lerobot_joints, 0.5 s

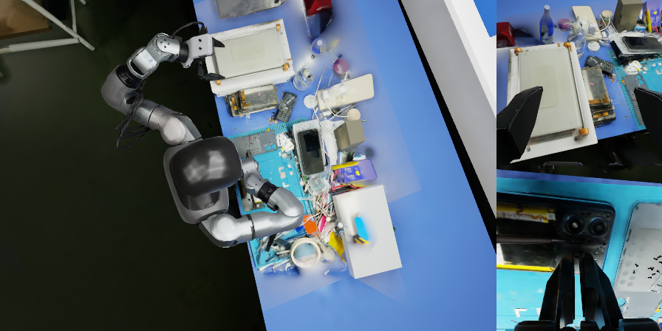R joints -92 -24 106 -33 -17 35 65, 128 -11 25, -2 -2 -100, 9 100 -2, 3. L joints 60 57 108 -31 -83 62 -46, 155 286 272, 77 -29 -57, -34 -94 3, 82. Camera 122 -50 1225, 1 5 -100, 94 -34 -1
{"right_j1.pos": -92.1, "right_j2.pos": -24.1, "right_j3.pos": 106.3, "right_j4.pos": -33.0, "right_j5.pos": -16.5, "right_j6.pos": 35.1, "right_j7.pos": 65.4, "right_grip.pos": 3, "left_j1.pos": 59.8, "left_j2.pos": 56.9, "left_j3.pos": 108.1, "left_j4.pos": -31.5, "left_j5.pos": -83.3, "left_j6.pos": 62.3, "left_j7.pos": -46.4, "left_grip.pos": 100}

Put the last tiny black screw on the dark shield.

{"right_j1.pos": -91.3, "right_j2.pos": -23.6, "right_j3.pos": 107.4, "right_j4.pos": -32.5, "right_j5.pos": -17.8, "right_j6.pos": 35.6, "right_j7.pos": 64.5, "right_grip.pos": 0, "left_j1.pos": 59.8, "left_j2.pos": 56.9, "left_j3.pos": 108.1, "left_j4.pos": -31.5, "left_j5.pos": -83.3, "left_j6.pos": 62.3, "left_j7.pos": -46.4, "left_grip.pos": 100}
